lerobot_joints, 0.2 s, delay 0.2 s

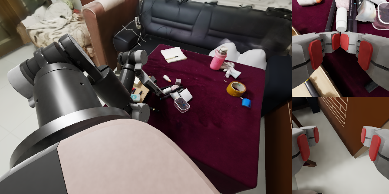R joints -108 91 -112 111 -28 -49 -154, 538 -418 41, 75 -1 -66, -1 -100 1, 106. L joints -108 -104 53 -109 0 91 42, 453 543 33, 53 -4 -85, -9 -100 -1, 12. Torso joints 118. Base. Head 58 52. Camera 42 66 776, 33 52 -79, 85 -53 0
{"right_j1.pos": -108.4, "right_j2.pos": 91.0, "right_j3.pos": -111.6, "right_j4.pos": 110.8, "right_j5.pos": -28.1, "right_j6.pos": -49.1, "right_j7.pos": -154.3, "right_grip.pos": 100, "left_j1.pos": -108.0, "left_j2.pos": -103.7, "left_j3.pos": 52.8, "left_j4.pos": -108.8, "left_j5.pos": -0.1, "left_j6.pos": 91.0, "left_j7.pos": 42.1, "left_grip.pos": 11, "t1.pos": 118.1, "forward.pos": 0.0, "left.pos": 0.0, "turn_left.pos": 0.0, "pan.pos": 58.0, "tilt.pos": 51.9}

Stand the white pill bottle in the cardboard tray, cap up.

{"right_j1.pos": -108.4, "right_j2.pos": 91.0, "right_j3.pos": -111.6, "right_j4.pos": 110.8, "right_j5.pos": -28.1, "right_j6.pos": -49.1, "right_j7.pos": -154.3, "right_grip.pos": 100, "left_j1.pos": -107.6, "left_j2.pos": -103.8, "left_j3.pos": 52.7, "left_j4.pos": -108.0, "left_j5.pos": -0.4, "left_j6.pos": 90.0, "left_j7.pos": 42.2, "left_grip.pos": 11, "t1.pos": 118.1, "forward.pos": 0.0, "left.pos": 0.0, "turn_left.pos": 0.0, "pan.pos": 57.9, "tilt.pos": 51.9}
